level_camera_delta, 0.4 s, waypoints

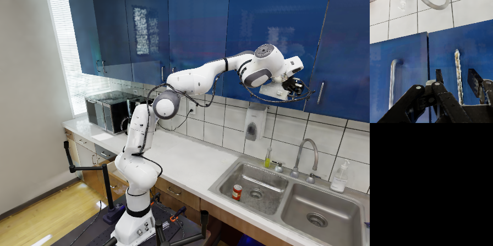R 537 230 974, 68 58 44, -54 -2 84, 40. Camera 1080, 0 37 93, 100 0 0

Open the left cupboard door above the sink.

R505496510499497498460
